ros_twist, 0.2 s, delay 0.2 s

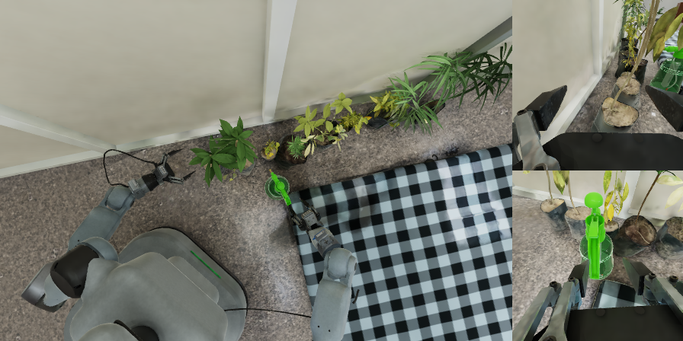R 457 -115 239, 23 73 -64, 96 -27 3, 49. L 311 320 245, 93 -28 -23, -28 -96 0, 101. Camera 380 15 1441, 6 6 -100, 65 -76 -1

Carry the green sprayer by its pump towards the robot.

right_twist: {linear: {x: -0.020, y: 0.019, z: -0.004}, angular: {x: 0.08, y: 0.08, z: -0.07}}
right_gripper: {position: 0.050}
left_twist: {linear: {x: 0.000, y: 0.000, z: 0.000}, angular: {x: 0.00, y: 0.00, z: 0.00}}
left_gripper: {position: 0.101}
